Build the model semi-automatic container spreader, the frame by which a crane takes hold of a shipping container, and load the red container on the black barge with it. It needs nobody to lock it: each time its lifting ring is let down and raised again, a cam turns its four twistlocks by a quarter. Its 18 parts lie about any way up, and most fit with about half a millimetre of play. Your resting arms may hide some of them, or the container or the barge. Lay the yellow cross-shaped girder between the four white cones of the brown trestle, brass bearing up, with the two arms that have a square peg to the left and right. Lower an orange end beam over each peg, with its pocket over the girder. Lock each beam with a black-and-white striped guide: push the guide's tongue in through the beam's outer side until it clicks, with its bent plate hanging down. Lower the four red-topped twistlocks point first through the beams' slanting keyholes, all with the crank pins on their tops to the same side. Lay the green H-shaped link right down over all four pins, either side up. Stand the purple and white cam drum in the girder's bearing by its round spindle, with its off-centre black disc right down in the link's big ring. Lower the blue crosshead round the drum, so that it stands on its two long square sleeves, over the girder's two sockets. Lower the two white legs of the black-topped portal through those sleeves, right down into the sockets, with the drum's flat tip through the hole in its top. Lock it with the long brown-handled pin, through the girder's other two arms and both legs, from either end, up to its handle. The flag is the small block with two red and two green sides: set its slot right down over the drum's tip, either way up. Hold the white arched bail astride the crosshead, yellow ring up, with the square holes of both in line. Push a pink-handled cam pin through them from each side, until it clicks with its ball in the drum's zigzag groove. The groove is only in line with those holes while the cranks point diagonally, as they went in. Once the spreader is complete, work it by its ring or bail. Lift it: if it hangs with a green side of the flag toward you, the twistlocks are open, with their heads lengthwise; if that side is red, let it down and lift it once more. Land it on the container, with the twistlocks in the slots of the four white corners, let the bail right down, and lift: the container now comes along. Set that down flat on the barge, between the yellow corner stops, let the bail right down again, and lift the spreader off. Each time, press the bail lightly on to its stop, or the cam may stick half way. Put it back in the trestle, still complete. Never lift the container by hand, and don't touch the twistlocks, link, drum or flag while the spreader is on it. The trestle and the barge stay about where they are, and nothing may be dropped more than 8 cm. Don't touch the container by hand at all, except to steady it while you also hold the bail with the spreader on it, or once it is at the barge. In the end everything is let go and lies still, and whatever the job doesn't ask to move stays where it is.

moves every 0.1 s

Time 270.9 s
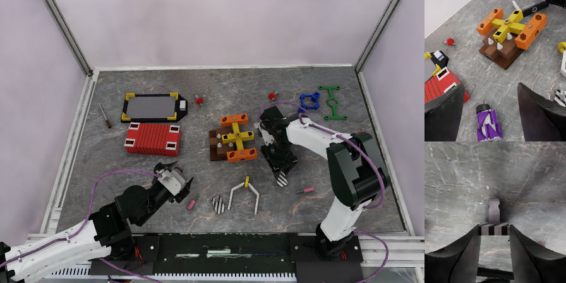C560 R549732353499600501592501540032 L473695342564511576571532437059

R493456501495480511490
R482461523504469520490
R475472537510462527490
R474482537512457529490
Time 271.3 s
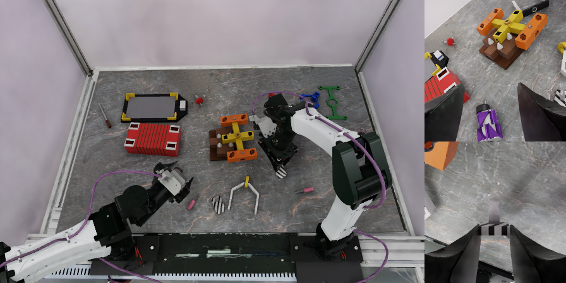C560 R547725357486599500582512557032 L473695342564511576571532437059

R474487537514455529490
R473488540517455529490
R473487540519456529490
R472483543523458529490
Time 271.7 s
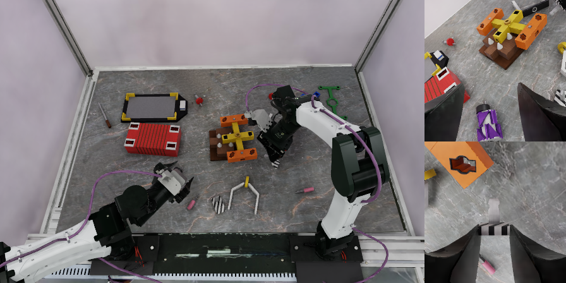C560 R542724368459591499547522586032 L473695342564511576571532437059

R472480545527459530490
R473479546530463529490
R474479547531466528490
R475488539525477522490
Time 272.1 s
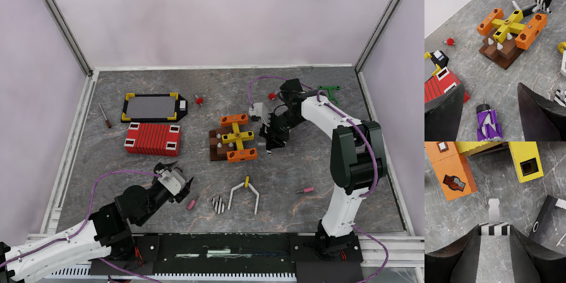C560 R538723379440580502514509599032 L473695342564511576571532437059

R476496530519487517490
R480505513510494511490
R484511498502498507490
R488509493499498505490
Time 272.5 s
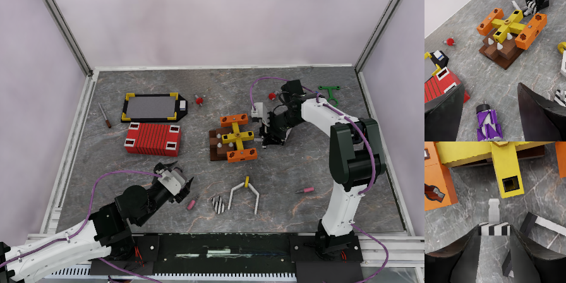C560 R536726383434575505509501600032 L473695342564511576571532437059

R489503495499498505490
R489497499500498505490
R489495498500498505490
R489496497500498504490
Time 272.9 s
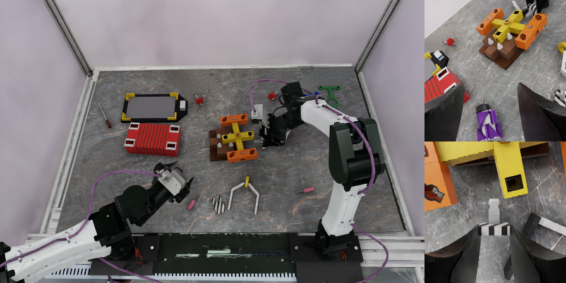C560 R536727383434575505509501600032 L473695342564511576571532437059

R489496497500498504490
R490496497499498504490
R493497498499499503490
R496498499
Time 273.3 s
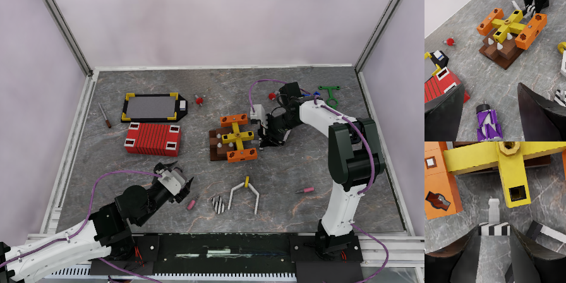C560 R533726382431572504507501600032 L473695342564511576571532437059

hold
hold
hold
hold
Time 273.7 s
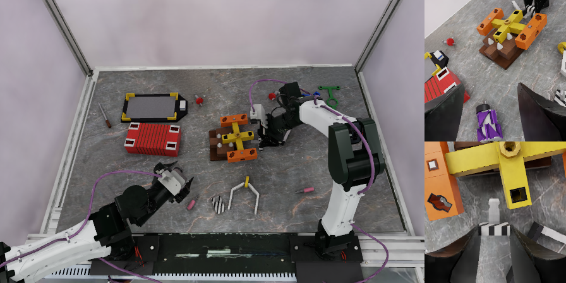C560 R533726382431572504507502600032 L473695342564511576571532437059

R507494494497500499490 L506500500498503506478
R513488488494500498490 L511501500495507512478
R520469491495506497490 L525494506492511517484
R525450497499510497490 L535485510490515520500
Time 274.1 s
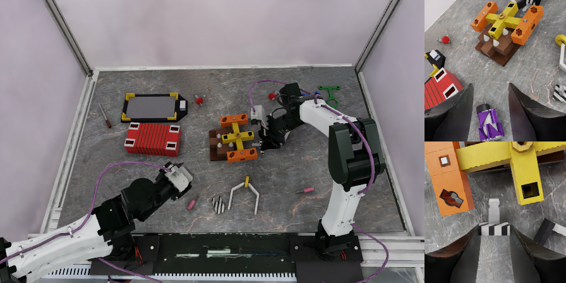C560 R534726379431573500508508599032 L476695343565519574566535433038

R523431499507524499490 L547484519486518520500
R519418497513536500490 L555488523484520520500
R514423483513543503490 L557500530481521518500
R511435476511547508490 L558509532479522516500
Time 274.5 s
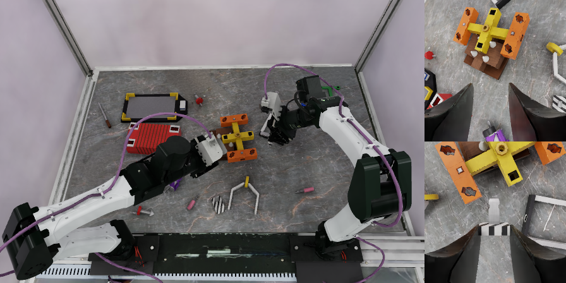C560 R538703375433569526536499593032 L494691355567547557546535418038

R509453474507547515490 L554519537477521512500
R510462476505547520490 L550527539476520510500
R511465480506545525490 L543537539476519507500
R510463484508543529490 L537543538475517505500
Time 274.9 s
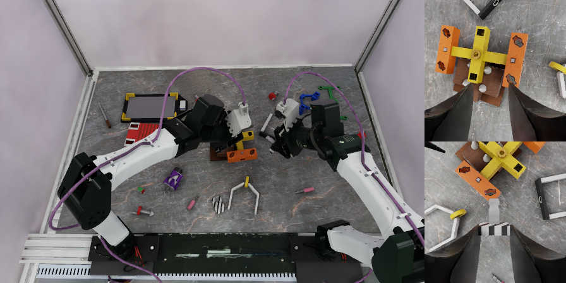C560 R539693361437557554568506573032 L510700372568564535530520407038

R509466487508537531490 L529545534477515502500
R509469490508533532490 L523544531478513501500
R509479494506526525490 L516534525484510498500
R509489496504519518490 L514523522489508497500
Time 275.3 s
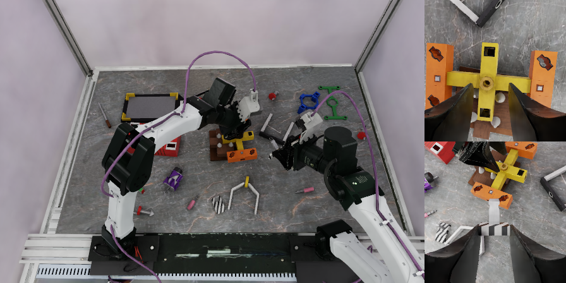C560 R540688353441538571580523555032 L517715386568571518522503403038

R508492502503514511490 L508509509494506496500
R508493508503511506490 L506499501496505497500
R507492511504509503490 L503495494497504497500
R507492511505507501490 L503494495498503498500
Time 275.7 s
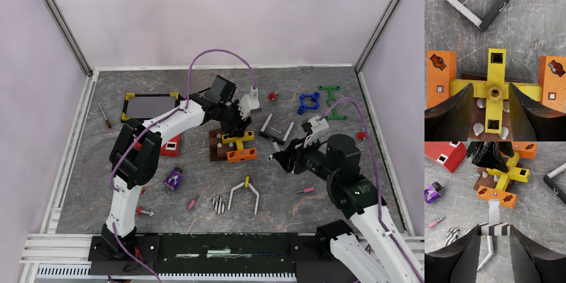C560 R540687352442534574581530550032 L518717388570570514520500402038

R507493511505506500490 L502495495498503498500
R507493510505506500490 L502495496498502498500
R506494509505505500490 L502495496
R505495507504504500490 L501496498
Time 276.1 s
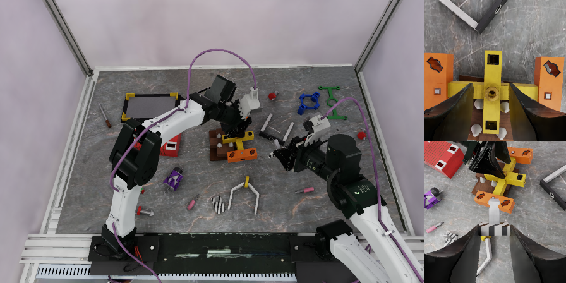C560 R541686353444532576582529549032 L519716388571569512519498402038

R504497504502503499490 L500497499
R502498502
hold
hold
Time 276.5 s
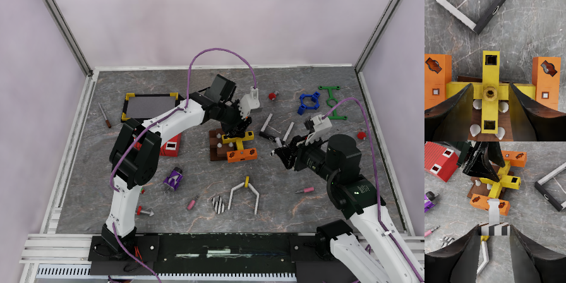C560 R542686355446531578584528546032 L519716387572569511518497402038

R499498499
R499498499
R499498499
R499498499
R499498499
R499498499
R500498499
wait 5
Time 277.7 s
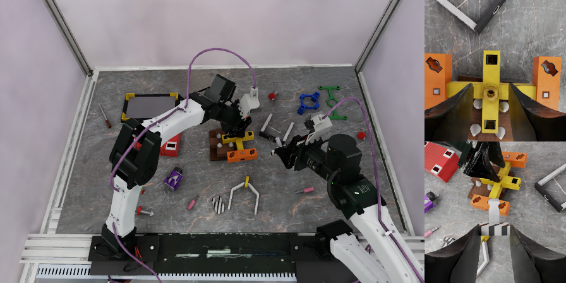C560 R542685355446531578584528547032 L519716387572569511518497402038

hold
hold
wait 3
L507506500500502501500
L513511500
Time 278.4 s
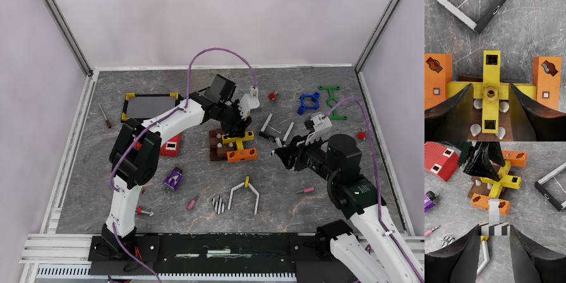C560 R542685354446532578584528546032 L519715388572569512518498402038

L517514500499503501500
L518522498498503502500
L516527496497503503500
L515526494497503503500
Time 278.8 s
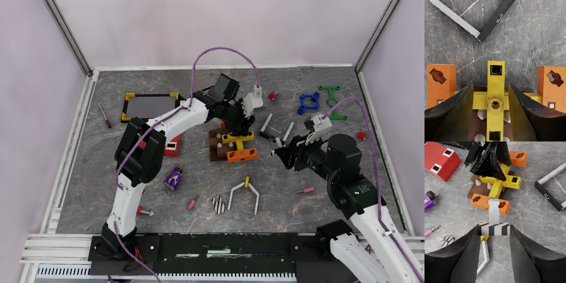C560 R542685354446532578584528546032 L522717389572569511517498401038

L513521496498503502500
L512518497498503502500
L512518497498503502500
L510517496498502502500
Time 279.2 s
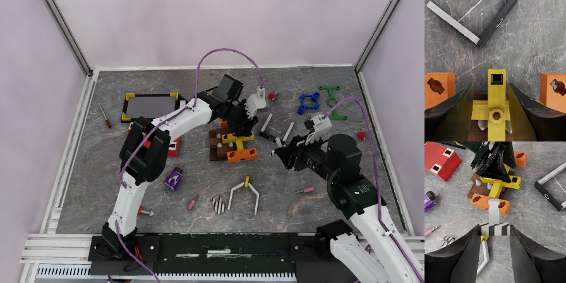C560 R542685354446532578584528546032 L525719390572569510516498401038

L509518494498502502500
L508518493498503502500
L508518493498502502500
L507518494498502502500
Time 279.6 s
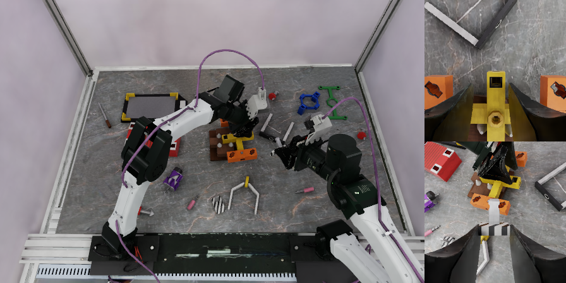C560 R542685354446532578584528546032 L525720390572569509515497401038

L507516494498502502500
L506514495498502502500
L506514495498502502500
L506514495498502502500
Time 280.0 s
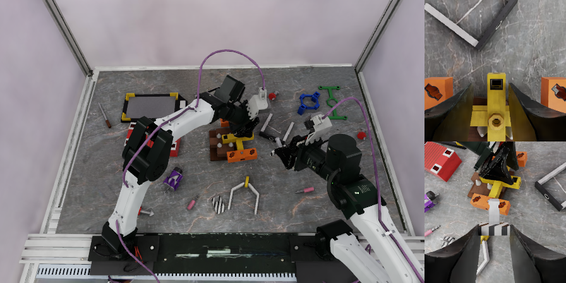C560 R542685354446532578584528546032 L526721390572569509515497401038

L504514494498502502500
L502509495
L500503498
hold
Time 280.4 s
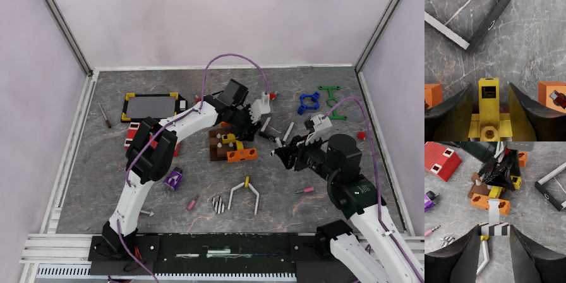C560 R542685354446532578584528546032 L528724388571570507513496401038

hold
hold
hold
L499499500500500500471
L499499500500499500471
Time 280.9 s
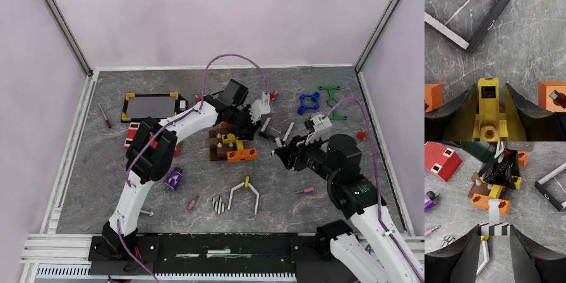C560 R542685354446532578584528547032 L528724388571570506513496401026

L499499500500499500479
L499499500500499500488
L499499500500499500488
L499499500500499500488
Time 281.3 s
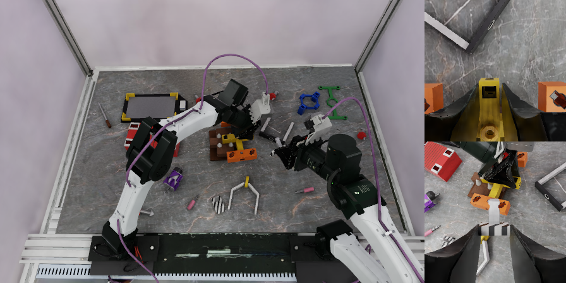C560 R542685354446532578584528547032 L528724388571570506513496401022

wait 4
L496496496498500502490
L494494493496500504490
L496480498498498502490
L499466504500495500490
L498460511502486498490
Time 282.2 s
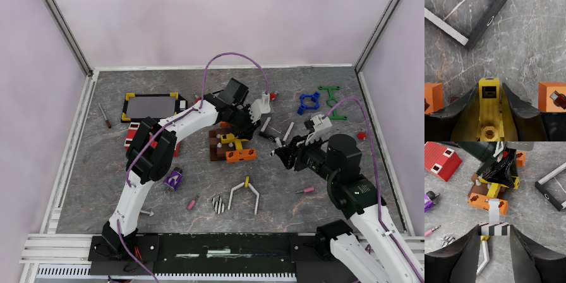C560 R542685354446532578584528547032 L527724387569572506514495401022

L498454518505478495490
L495456519507472493490
L492459518507469493490
L489467516506468494490
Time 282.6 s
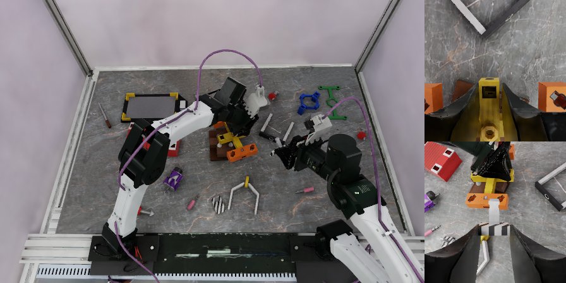C560 R542685354446532578584528547032 L522719390564573523538495408022

L491472517506468494490
L492474518507468494490
L492472517507468494490
L492470516507468495490
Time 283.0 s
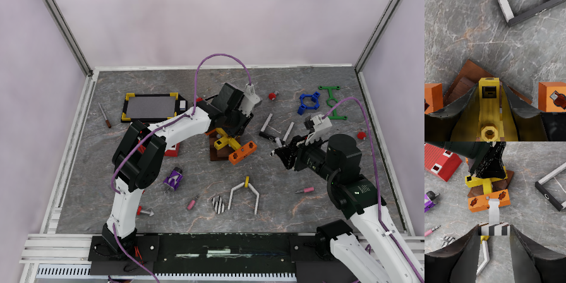C560 R542685354446532578584528547032 L517721391552576539563497423022

L489471515507468495490
L485474513506468497490
L482478511505468498490
L482478511506467498490
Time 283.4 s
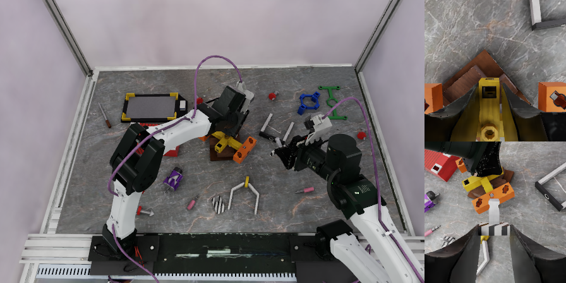C560 R542685354446532578584528547032 L512720393538576553582499443022

L481479510506467499490
L480479509506467499490
L480479509506467500490
L479479510506467500490
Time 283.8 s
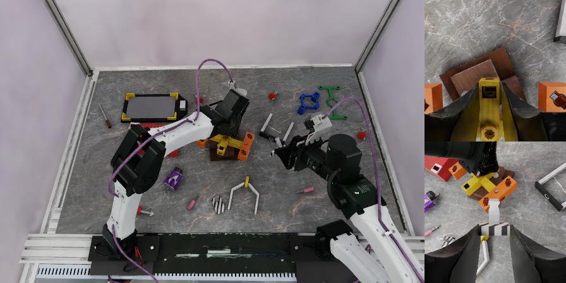C560 R542685354446532578584528547032 L508720393521576562595501468022

L479479510506467500490
L483480514507469499490
L489483517508472498490
L497492517508480498490
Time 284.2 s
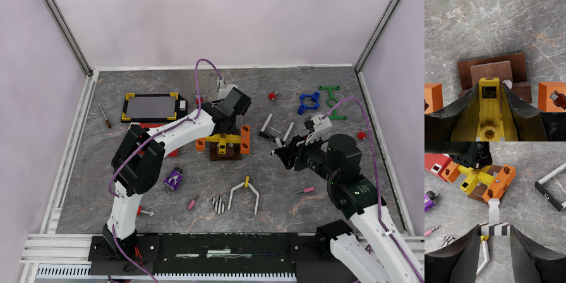C560 R542685354446532578584528547032 L503717395504574567600501493022

L501502515507487499490
L502504511506492500490
L504500510505495500490
L504495510506496500490
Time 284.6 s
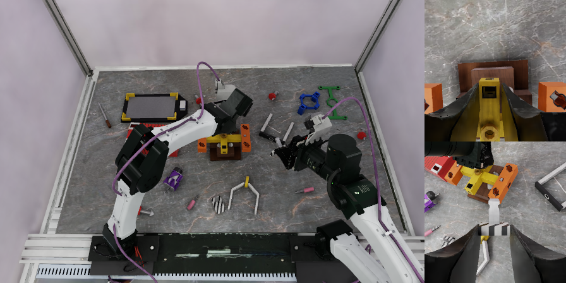C560 R542685354446532578584528547032 L503719396500574568600501500022

L504494510506497500490
L504494510506497500490
L504494510506498500490
L504494509505498499490
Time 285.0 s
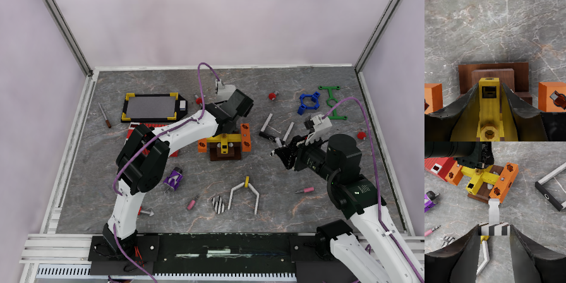C560 R542685354446532578584528547032 L503720397498573569600501501022

L504493508504499499490
L503493506503499499490
L503493505
L501496502
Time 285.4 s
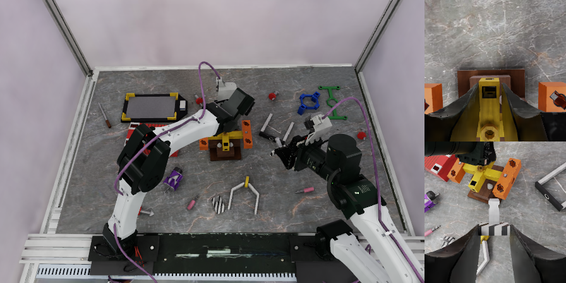C560 R542685354446532578584528547032 L504718399498570572600500503022

hold
L499502498
L499502498
L499502498
L499502498
L499502498
L499502498
L499502498
L499502498
L499502498
L498503500499499499490
L498503502498498497490
L498507502499499497490
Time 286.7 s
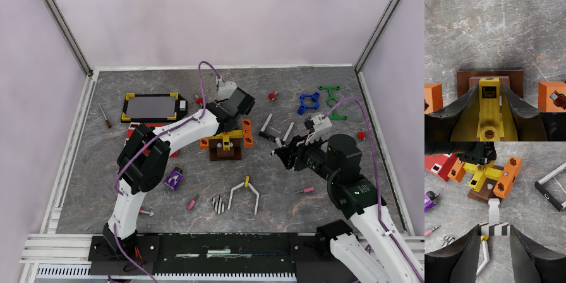C560 R542685354446532578584528547032 L504717399498570572600500503022

L500510501499499497490
L500513501
L499516501
L500514501
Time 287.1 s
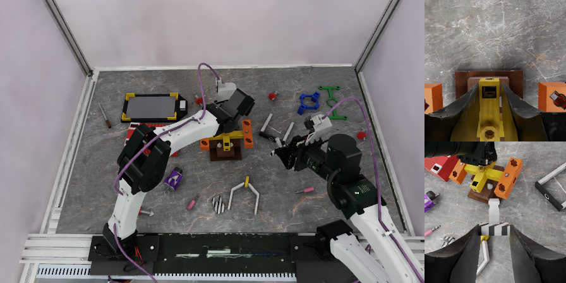C560 R542685354446532578584528547032 L504719399498569572600499504022

L499515501
L499515501
L499513501
L498514500498500499490
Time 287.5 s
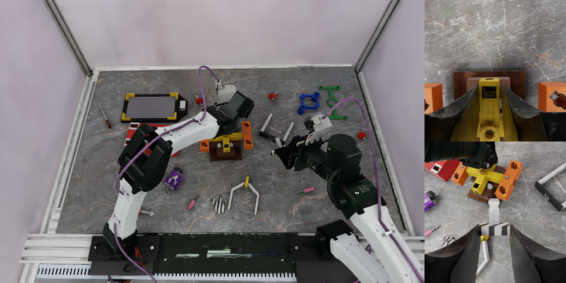C560 R542685354446532578584528547032 L504721399498570572600499504022

L497514499497500500490
L497513498
L497512498
L497510499
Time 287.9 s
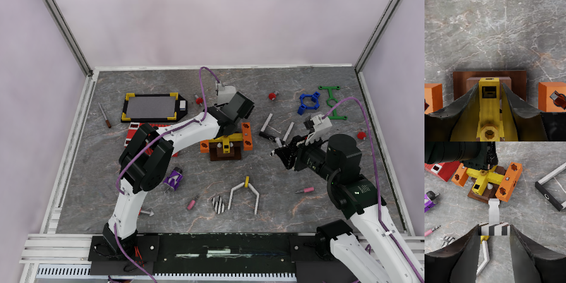C560 R542685354446532578584528547032 L504722399498570571600499504022

L498509499
L498509499
L498509499
L498508499
L498505501
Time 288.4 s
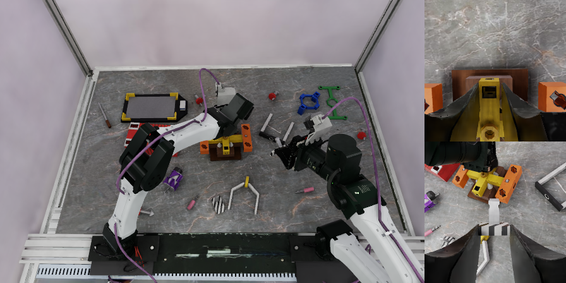C560 R542685354446532578584528547032 L504724398498571570600499504022

L498502501
hold
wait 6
L500500498500501500490
L501500497
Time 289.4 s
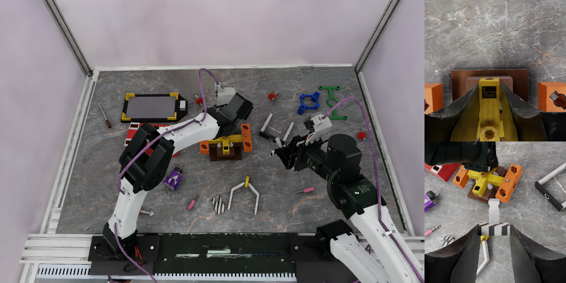C560 R542685354446532578584528547032 L504724399498571570600499504022

L501500495500502500490
L500500494
L500500492
L499501491499503501490
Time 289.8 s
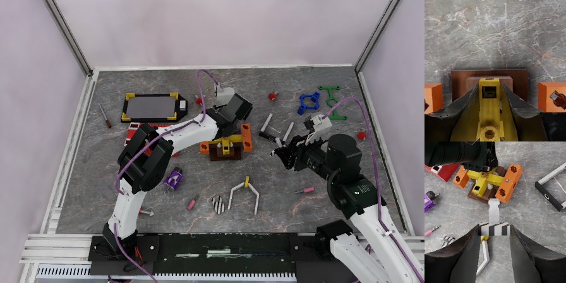C560 R542685354446532578584528547032 L503724399499570571600497504022

L498501489499503501490
L497503487498504502490
L497503487497503503490
L497504488496503504490
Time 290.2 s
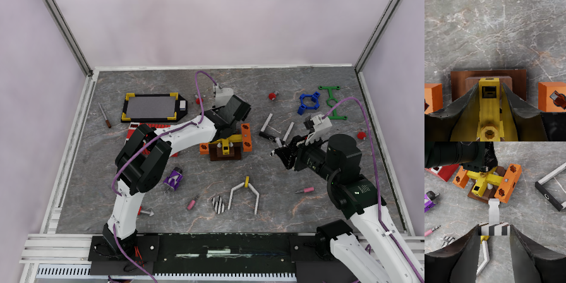C560 R542685354446532578584528547032 L503723398501569573600495503022

L497504488496503504490
L497504488496503504490
L497504488496503504490
L497504488496502504490
L496504488496502504490
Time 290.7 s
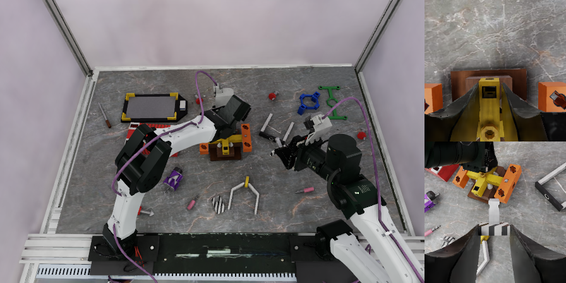C560 R542685354446532578584528547032 L503724398501569572600496502022

L497504489496502504490
L496504489496502504490
L496504490496501503490
L496503491497501503490
L496503492497501503490
L497503493497501503490
L499502494498501502490
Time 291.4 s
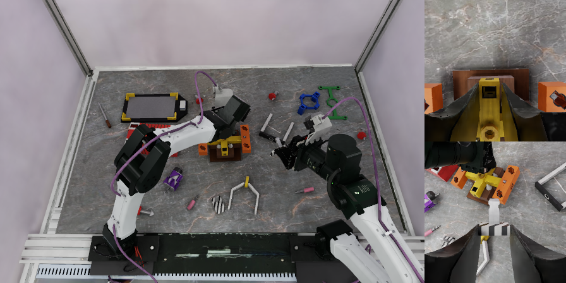C560 R542685354446532578584528547032 L503724397501570571600497502022

L499502495
L499502496
L500502497
L500502498
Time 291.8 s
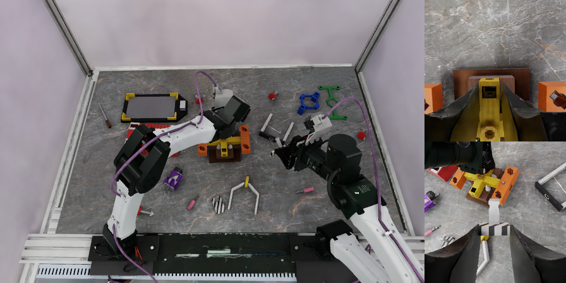C560 R542685354446532578584528547032 L502724396500571571600497502022

L500502499
hold
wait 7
R501507500499496494490 L500501500500500500530
R503513501497492487490 L500501499500500500530
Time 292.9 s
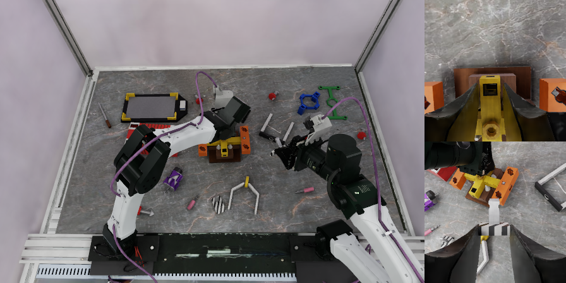C560 R542686354446532578584526548032 L501725395498572569600501501037

R501517504495485479490 L501499501501500499526
R500520508494480473490 L510492509504499493500
R498521511494473471490 L511488506504500492500
R498524512493467469490 L511482503505500492500
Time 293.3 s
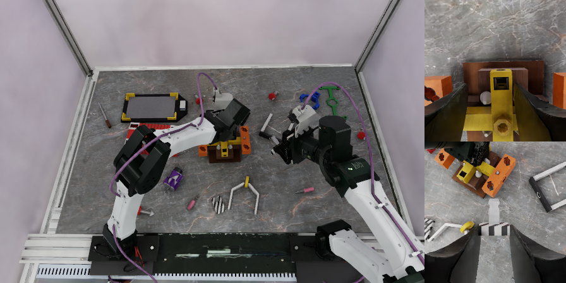C560 R541691360443550565579510561032 L499726394496572569600505501050

R498527514493463471490 L513472497506502490500
R497527515494459474490 L514462492507503489500
R495530516494456480490 L513440484510507484509
R494534516494454484490 L511423481512509481508
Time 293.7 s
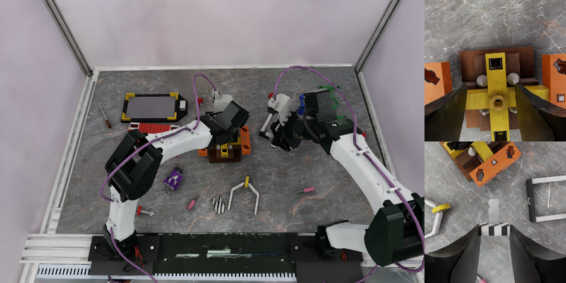C560 R540697369440567545558497582032 L501722389502572569600500497053

R493537518494454490490 L492416482513512478506
R491539518495454495490 L478411490514514475500
R489543523498459501490 L462419488515517475500
R487547527500464505490 L456424488517519475500
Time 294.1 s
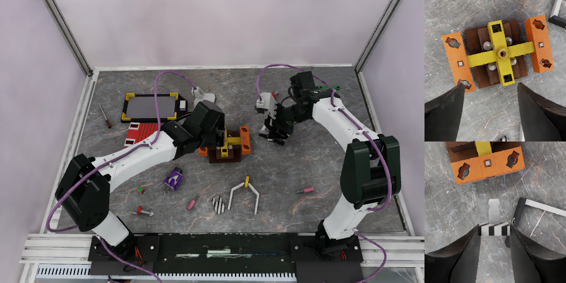C560 R538712383435574514516495599032 L490701374528568568596481479059

R487541517500477506490 L458434478522521477500
R487532507499488506490 L463440470526524478500
R489521490495496505490 L469451468529523481500
R490516482492499504490 L473457471530521483500
